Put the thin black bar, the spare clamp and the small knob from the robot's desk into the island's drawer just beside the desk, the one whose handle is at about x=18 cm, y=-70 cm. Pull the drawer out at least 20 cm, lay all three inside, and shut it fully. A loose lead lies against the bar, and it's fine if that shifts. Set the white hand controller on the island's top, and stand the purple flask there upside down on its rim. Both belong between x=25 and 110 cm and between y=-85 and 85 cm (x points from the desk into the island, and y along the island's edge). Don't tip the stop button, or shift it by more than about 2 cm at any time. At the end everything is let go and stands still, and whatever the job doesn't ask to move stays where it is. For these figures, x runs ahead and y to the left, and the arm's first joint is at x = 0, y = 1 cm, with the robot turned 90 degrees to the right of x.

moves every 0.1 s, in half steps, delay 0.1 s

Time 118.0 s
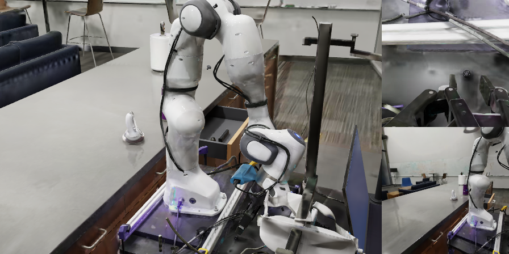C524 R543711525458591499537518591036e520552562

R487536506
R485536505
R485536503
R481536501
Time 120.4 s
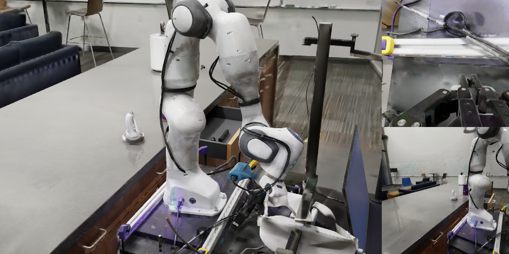C524 R537705522451587494532524591011e510551559

R523394525510506478490e269534444
R514436520505504482490
R503472515503504488490
R497494514
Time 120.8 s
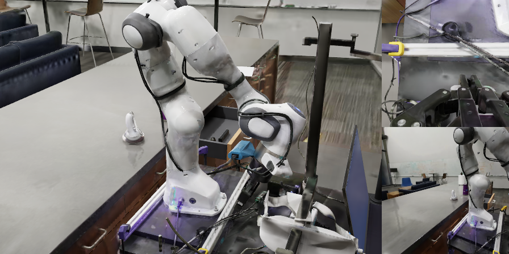C524 R540690524458591499537518591011e480553551

R492502514
R491504511
R492504509
R492504507
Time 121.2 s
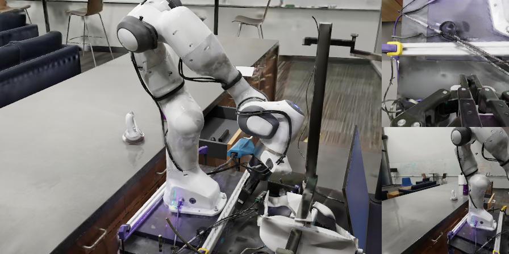C524 R541689524459591500537517591011e477553550

R492504507
R492504507
R492504507
R492504507
R493502508
R496502507
R500500504
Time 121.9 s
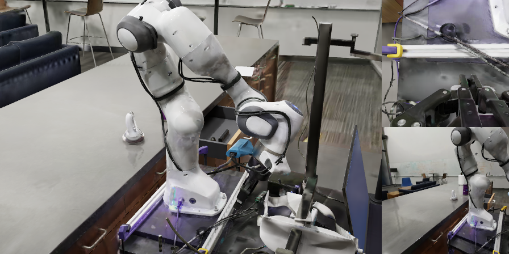C524 R540689525459591499537518591011e477553550

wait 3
R509496505e498500499
R531492518496498495490e506498501
R565482540492498491490e518494505
R602474572487498486490e533488510
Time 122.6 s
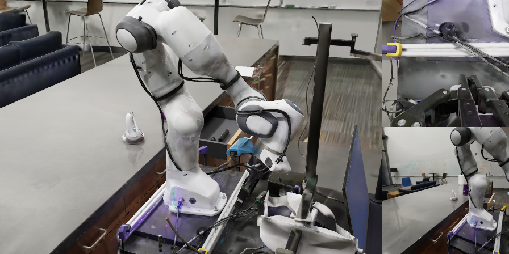C524 R541688526460592497537519591011e476553551

R634468612486500480490e549484514
R653462655486500476490e563480522
R658458695488498472490e572478532
R647458734489498471490e575478543
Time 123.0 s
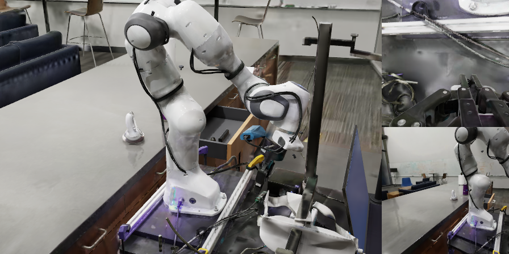C524 R559683543471595490538522590011e479552553

R600474675493500480490e564482537
R578480702497500482490e565482544
R556482740503500479490e560482553
R529478798508498477490e556484562
